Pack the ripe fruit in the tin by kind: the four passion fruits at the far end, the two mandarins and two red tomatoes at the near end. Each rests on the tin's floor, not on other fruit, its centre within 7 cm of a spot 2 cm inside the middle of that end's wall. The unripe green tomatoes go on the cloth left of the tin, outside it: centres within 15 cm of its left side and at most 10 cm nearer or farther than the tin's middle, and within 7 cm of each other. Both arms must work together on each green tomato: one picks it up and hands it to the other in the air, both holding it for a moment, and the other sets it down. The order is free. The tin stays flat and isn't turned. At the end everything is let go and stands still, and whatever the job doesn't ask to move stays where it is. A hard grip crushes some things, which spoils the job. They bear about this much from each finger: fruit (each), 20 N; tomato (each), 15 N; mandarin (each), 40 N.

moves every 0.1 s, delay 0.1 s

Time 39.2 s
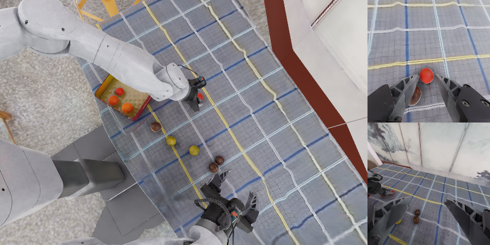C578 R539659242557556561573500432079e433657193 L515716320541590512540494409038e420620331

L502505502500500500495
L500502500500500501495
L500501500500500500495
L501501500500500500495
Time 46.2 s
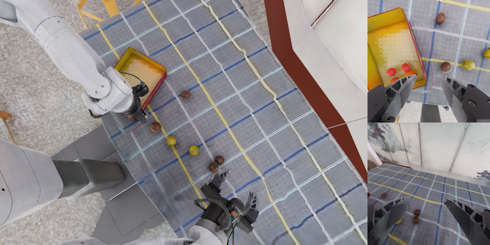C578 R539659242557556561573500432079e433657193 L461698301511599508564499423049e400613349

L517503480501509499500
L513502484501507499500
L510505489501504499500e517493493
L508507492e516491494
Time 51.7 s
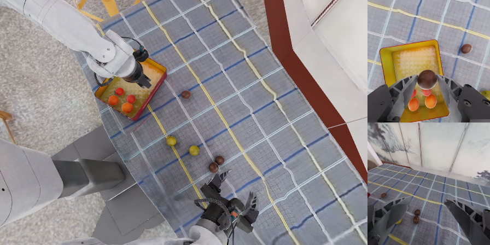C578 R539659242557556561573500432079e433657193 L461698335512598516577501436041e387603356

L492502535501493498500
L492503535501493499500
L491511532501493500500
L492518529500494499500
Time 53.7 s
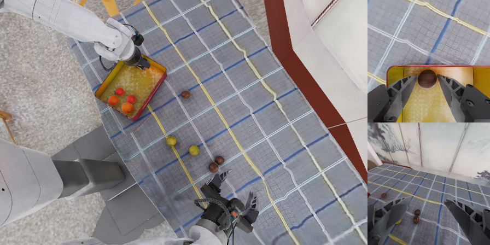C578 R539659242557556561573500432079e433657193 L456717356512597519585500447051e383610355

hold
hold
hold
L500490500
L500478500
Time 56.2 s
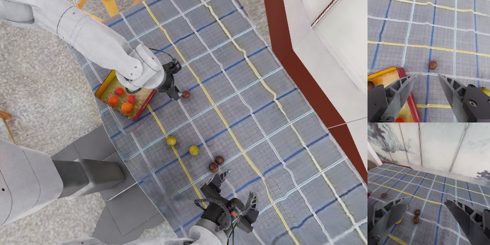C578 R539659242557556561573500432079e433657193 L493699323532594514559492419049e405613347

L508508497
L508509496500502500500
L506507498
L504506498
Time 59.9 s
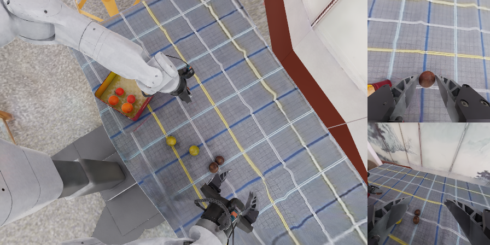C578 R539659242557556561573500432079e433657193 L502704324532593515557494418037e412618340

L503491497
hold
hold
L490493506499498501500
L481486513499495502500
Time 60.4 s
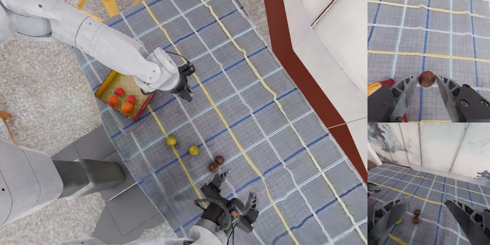C578 R539659242557556561573500432079e433657193 L501702324532594514557493418037e409616343

L476486520499492502500
L475491519499491503500
L473495521499490503500
L473497519499489503500
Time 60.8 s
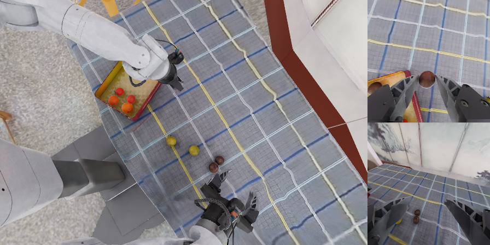C578 R539659242557556561573500432079e433657193 L491698332526595517567495426037e403615347

L471501520499489504500
L471502519498490504500e479502507
L481501513499493502500e485502504
L482507511499493501500
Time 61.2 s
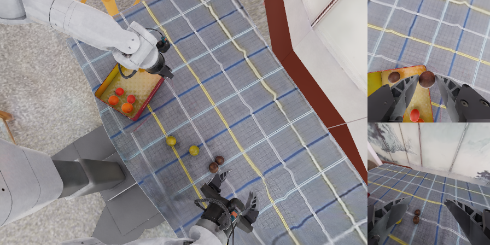C578 R539659242557556561573500432079e433657193 L479698341518597519578498437037e394614351

L477513514498492502500
L472517519499491504500
L483511512499494502500
L492516505499497501500
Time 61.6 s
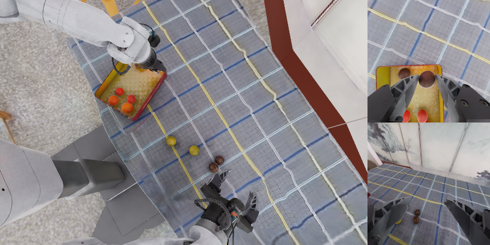C578 R539659242557556561573500432079e433657193 L471703347513597519584499445037e390615352

L496522503
L494523502
L494519502
L497514501500499501500
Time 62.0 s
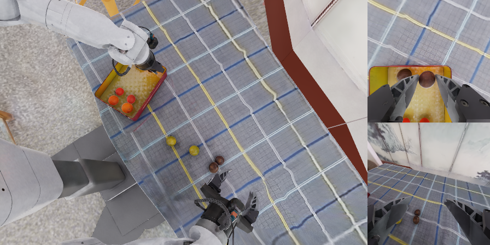C578 R539659242557556561573500432079e433657193 L469710348513597518584499446037e389617351

L498512500
L499511499
L499510500
L500508499
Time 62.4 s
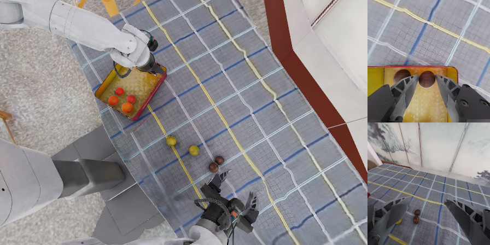C578 R539659242557556561573500432079e433657193 L469714348512598518585500447037e390619350

L500507499
L499508499
L499508500
L499505500500500500514
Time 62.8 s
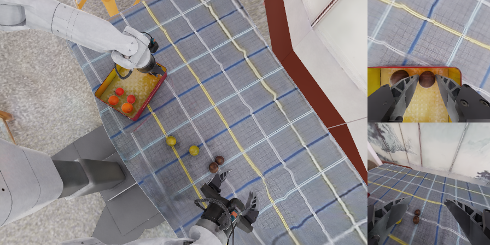C578 R539659242557556561573500432079e433657193 L469717348512598518585500447037e391619350

L500503499500500500508
L500502499
hold
hold
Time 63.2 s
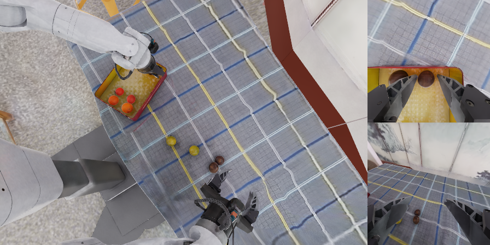C578 R539659242557556561573500432079e433657193 L469717348512598518585500447045e390619350

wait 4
L500489500
L500478500
L505462496501501498500
L508453491501503497500
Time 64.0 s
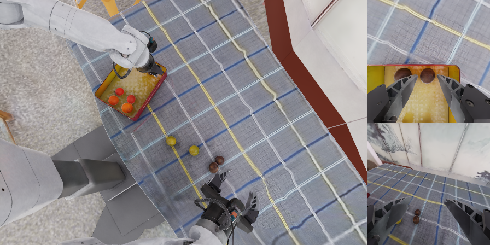C578 R539659242557556561573500432079e433657193 L468712348511598519585501447045e390618351

L513463480501505496500
L516477473501505496500
L516484468501505497500
L510489482501503498500
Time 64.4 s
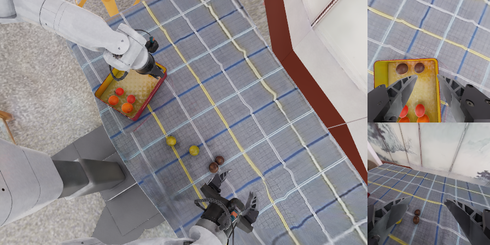C578 R539659242557556561573500432079e433657193 L472700339516597520582498442045e390615352

L510495480501504498500
L513498474502505497500
L516498464501507496500
L508499478500505498500
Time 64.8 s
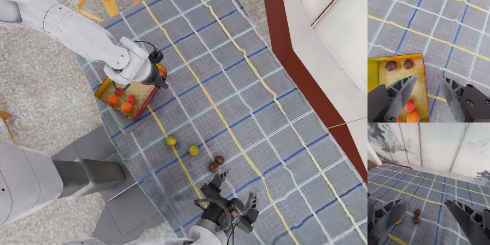C578 R539659242557556561573500432079e433657193 L478698330522595520578496437045e395616350

L508500478501505498500
L512500473502506497500
L514500464501507497500
L508500479501504498500
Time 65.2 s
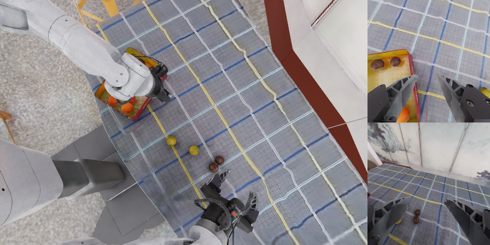C578 R539659242557556561573500432079e433657193 L483697319527594520572494431045e400618347

L508500478501505498500
L512500472502506497500e517499492
L514500465501508496500e520500489
L510499481501505497500
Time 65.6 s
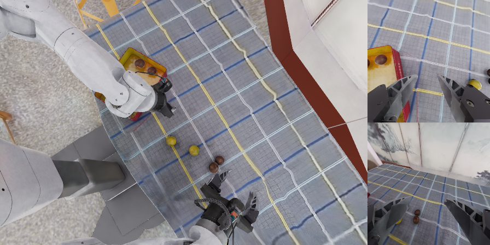C578 R539659242557556561573500432079e433657193 L488698306534592519565492424045e406620343

L509500481502504498504
L513499474502506497500
L515499466502508496500
L509500481501505497500
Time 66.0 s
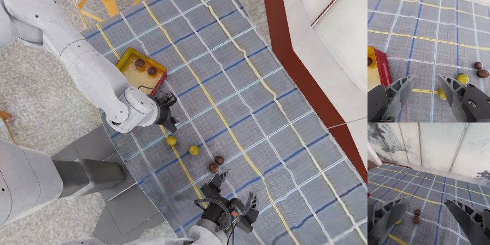C578 R539659242557556561573500432079e433657193 L493697296540590519558491419048e412621338

L508501479501505498500
L512500474502506497500
L514500465502507496500
L509501480501504498500
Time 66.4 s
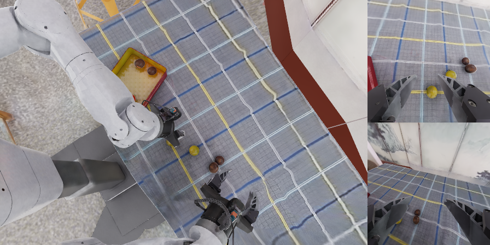C578 R539659242557556561573500432079e433657193 L498697285546587517551490414048e417622333

L508501479501504498500
L513501474502506497500
L514501465501507496500
L508501481501504498500
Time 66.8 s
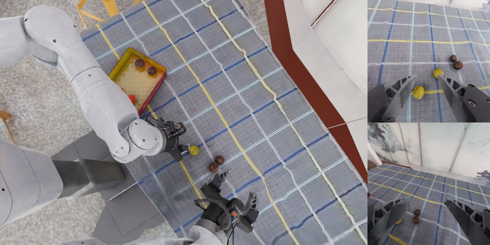C578 R539659242557556561573500432079e433657193 L503697274551585515543489411048e422623326

L508501481501504499500
L513501474502505497500
L515500466502506496500
L508501480501504499500
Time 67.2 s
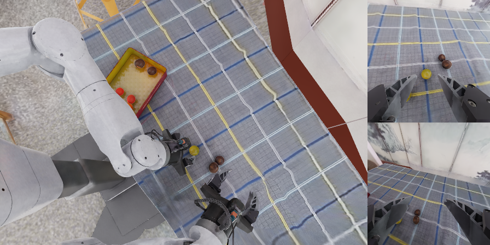C578 R539659242557556561573500432079e433657193 L507697265555583513538489408048e426624320

L511504483501503499505
L516507480501503498505
L515508476501504498500
L512507484501503499500
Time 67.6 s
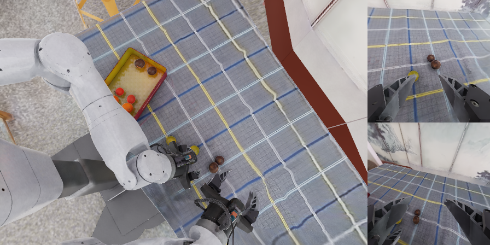C578 R539659242557556561573500432079e433657193 L512699256558581511532489406053e430625311

L510509491
L509510497501501499500
L507510499
L506508499
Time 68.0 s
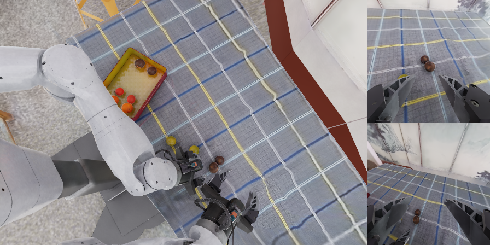C578 R539659242557556561573500432079e433657193 L517703252559580510530490405053e431626305

L505506499
L504505500
L503505499500501500500
L504505499
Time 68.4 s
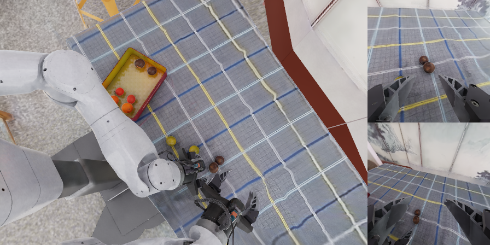C578 R539659242557556561573500432079e433657193 L519704252560580510530489405053e432626303

L504505499
L502503499
hold
hold
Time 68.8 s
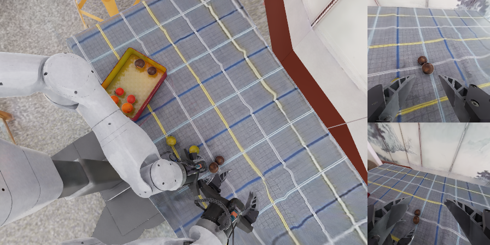C578 R539659242557556561573500432079e433657193 L520706251560580509529489405053e432626301

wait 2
L504506501
L509511501
L512517503501500500500
L515520503
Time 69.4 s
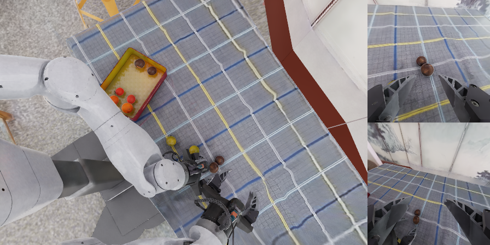C578 R539659242557556561573500432079e433657193 L522709251560580509528489405053e432627298

L513520504
L511517505
L508513505501500501495
L506509504501500501495
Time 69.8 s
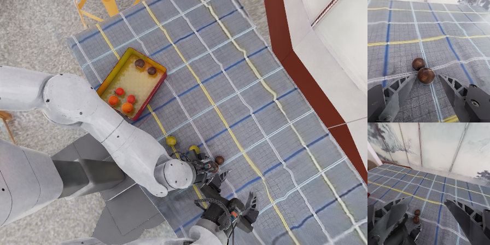C578 R539659242557556561573500432079e433657193 L528717252560580509528490404051e433628289

L503504503500499500494
L501502501500499500494
L500501501500500500494
L500500500500500500494e497505499
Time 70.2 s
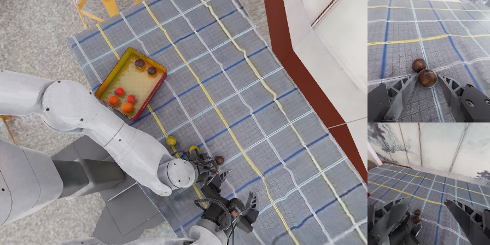C578 R539659242557556561573500432079e433657193 L529718252559580510528490405043e432628286

L501501500500500500494e497505499
L499502499499499501494
L499497500500500500495
L499493500500500500495
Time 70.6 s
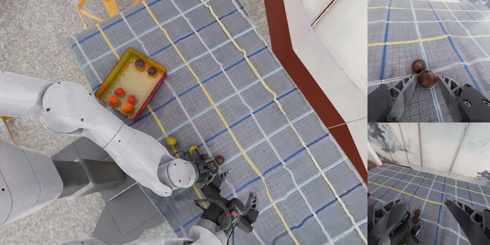C578 R539659242557556561573500432079e433657193 L529718252559580510528490405041e432628286

L501482501500500500507
L503472501
L504463500
L503458499
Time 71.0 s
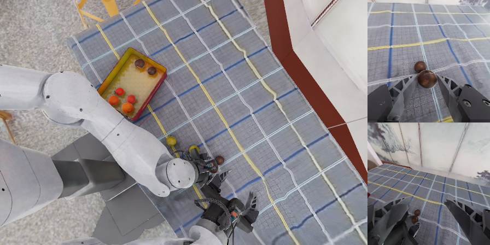C578 R539659242557556561573500432079e433657193 L528711253558581510529491405041e433627291

L504472499e499499513
L504488499e497503503
hold
L502498502
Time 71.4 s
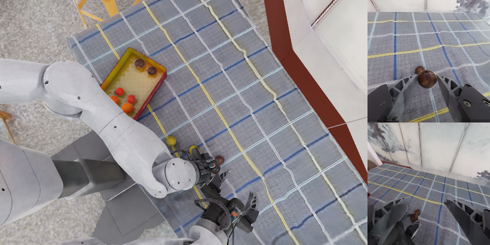C578 R539659242557556561573500432079e433657193 L529702252559580509528490405041e433626296

L502498502
L502498501
L501499501
hold
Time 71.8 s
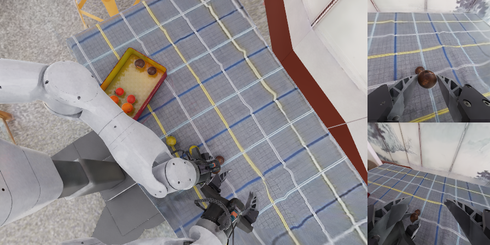C578 R539659242557556561573500432079e433657193 L529702252559580510528490405041e433626296

hold
L493493510500499501500
L486487519499497502500
L484487524498496502500
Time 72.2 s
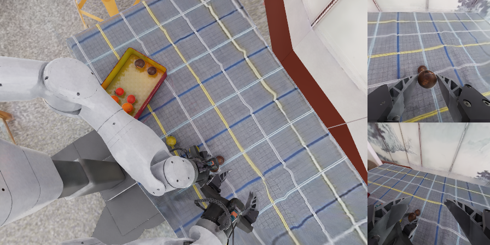C578 R539659242557556561573500432079e433657193 L526700257557581511531491405041e432627301

L482489524498496501500
L481492525498495502500
L480495525498495503500
L481496526498494502500e483508522
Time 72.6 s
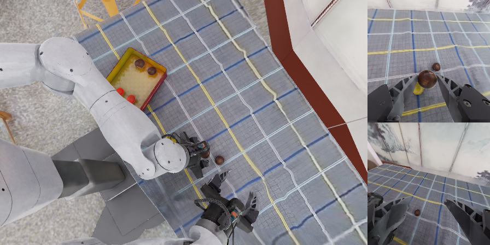C578 R539659242557556561573500432079e433657193 L518698266554583513537490408041e428628312

L480498528498494502500e481509521
L486500514498496502500
L486500515498496503500
L481499521498494503500
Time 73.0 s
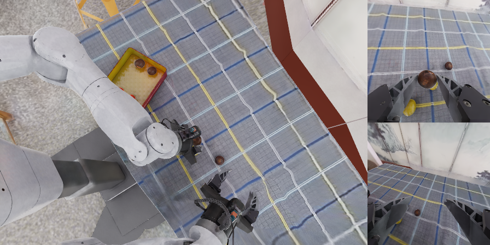C578 R539659242557556561573500432079e433657193 L511697276550585515544490411041e422630320

L479500530499493503500
L487499515498496502500
L487499516498495502500
L481499523498494504500
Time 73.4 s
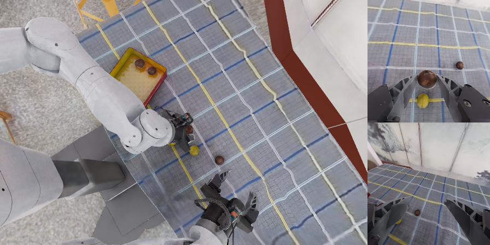C578 R539659242557556561573500432079e433657193 L504697285545588517552490415041e416630326

L478500530498492504500
L488499517498495502500
L487500515498496502500
L481499522498494503500e489492517
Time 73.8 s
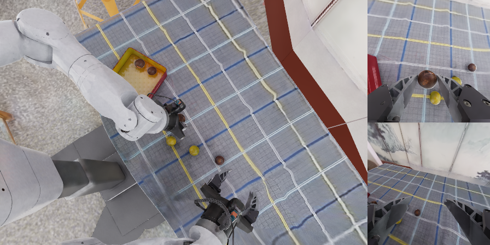C578 R539659242557556561573500432079e433657193 L497697295539590519559491420041e411630332

L478500530498492504500e486489520
L488498519500496502500
L487498518500496502500
L482498522498494503500
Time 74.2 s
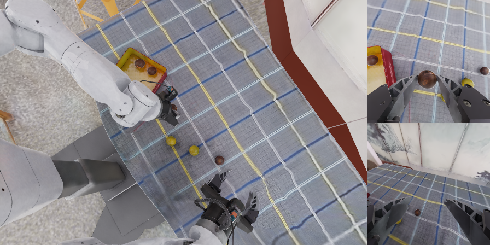C578 R539659242557556561573500432079e433657193 L490698304533592520566493425041e406627338

L479499530498492504500
L488499517499495503500e493489512
L487499517499495502500e493487512
L483499525499495502500
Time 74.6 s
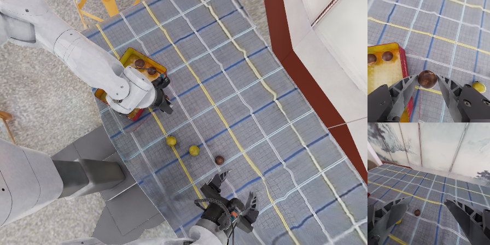C578 R539659242557556561573500432079e433657193 L482697313526595520573494432041e400624343

L478500531499493504500
L488499517499496502500
L488499517499496501500
L482501522498495502500e486487512
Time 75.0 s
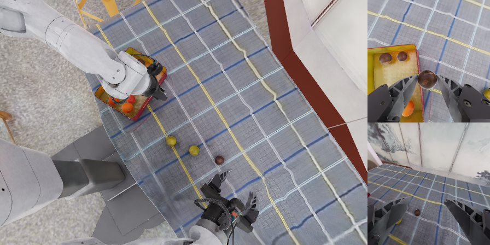C578 R539659242557556561573500432079e433657193 L475698323521596520578496438041e394620348

L478502530498494504500e483485513
L488500520500497502500
L489507517500497501500
L485513520499496502500
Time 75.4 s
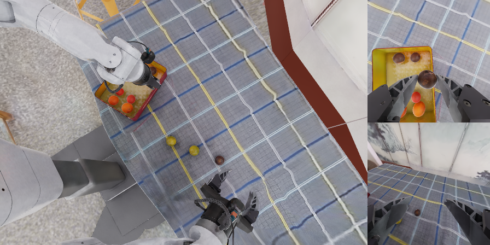C578 R539659242557556561573500432079e433657193 L469699332516597519582498443041e388617351

L480518526499495503500
L488511515499497502500
L493516506
L497521502e503501499
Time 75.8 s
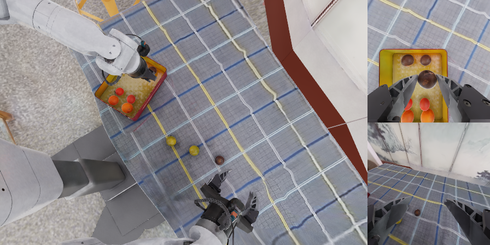C578 R539659242557556561573500432079e433657193 L464704339513597519585499447041e385617352

L494523503e503502499
L497516504
L499512502
L498511499
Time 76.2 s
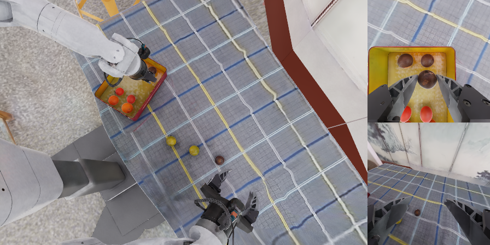C578 R539659242557556561573500432079e433657193 L463712340513597519585499447041e385618352

L499510499
L499509500
L500508500
L500507499
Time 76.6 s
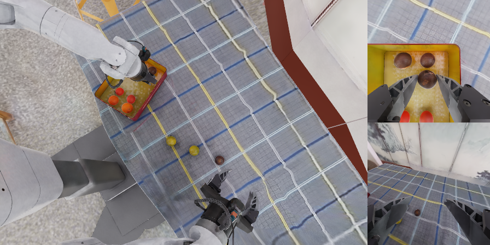C578 R539659242557556561573500432079e433657193 L463715340513597519585499447041e386619351

L500507499
L499506499
L499504499500499501514
L500503499500499500508
